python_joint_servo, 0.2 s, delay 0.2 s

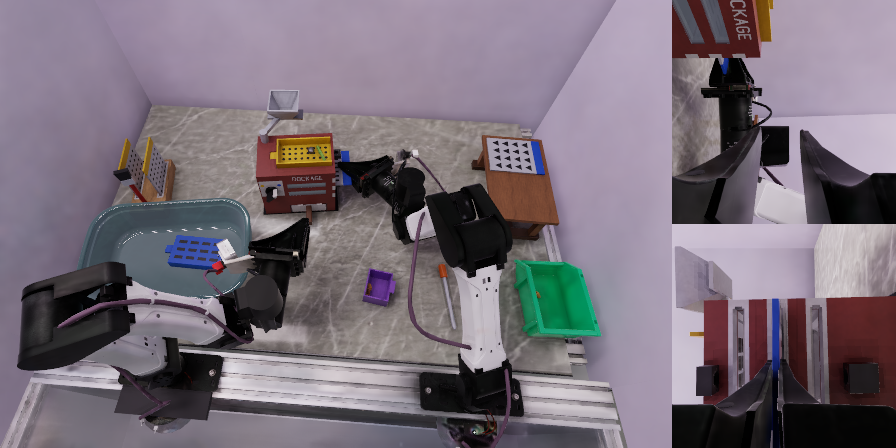R joints 19 133 63 69 -24 90, 486 -20 105, 72 70 -1, -1 0 -100, 4. L joints -67 84 21 62 -66 -91, 257 55 191, 100 -1 0, 0 0 100, 26. Camera -104 -37 849, 49 3 -87, 7 -100 1
right.servo_j([0.338, 2.318, 1.101, 1.197, -0.420, 1.571])
right.gripper.move(0.004)
left.servo_j([-1.170, 1.463, 0.367, 1.077, -1.160, -1.585])
left.gripper.move(0.026)

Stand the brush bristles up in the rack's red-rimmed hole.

right.servo_j([0.350, 2.339, 1.128, 1.204, -0.438, 1.577])
right.gripper.move(0.000)
